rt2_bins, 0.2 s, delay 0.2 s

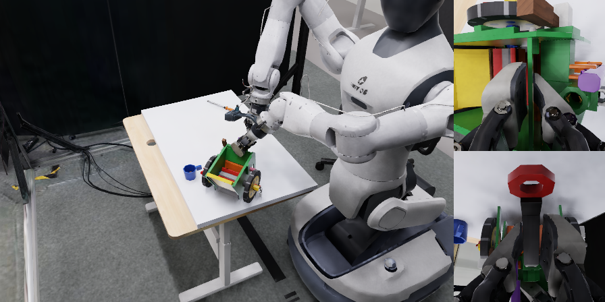R 321 -282 125, 22 17 -96, -62 79 0, 15. L 428 -213 148, 56 -30 -77, -74 -59 -31, 4. Camera 880 695 971, -32 -71 -63, -91 41 0

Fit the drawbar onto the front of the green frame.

0 131 131 127 128 128 128 255 128 128 128 128 128 128 255
